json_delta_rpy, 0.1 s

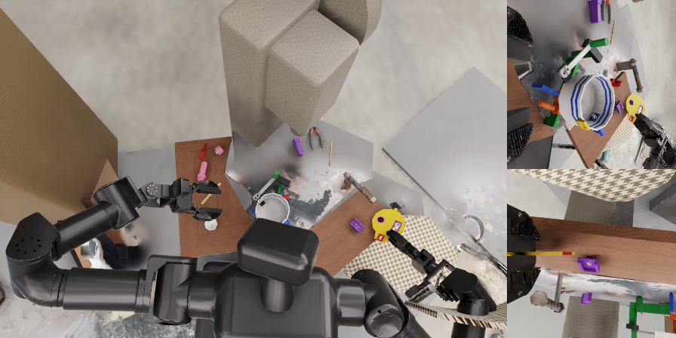R 229 -439 42, 68 61 -40, 22 36 91, 4. L 282 175 188, 12 -81 -57, -99 -16 3, 53. Camera 20 58 1302, 32 1 -95, 6 -100 1

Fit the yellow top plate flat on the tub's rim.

{"right": {"position": {"x": -2.6, "y": -4.4, "z": 21.8}, "rotation": {"roll": 3.1, "pitch": 4.0, "yaw": -2.0}, "grip": 0.00}, "left": {"position": {"x": -1.0, "y": -10.5, "z": 13.8}, "rotation": {"roll": -0.1, "pitch": 2.6, "yaw": 5.2}, "grip": 0.43}}
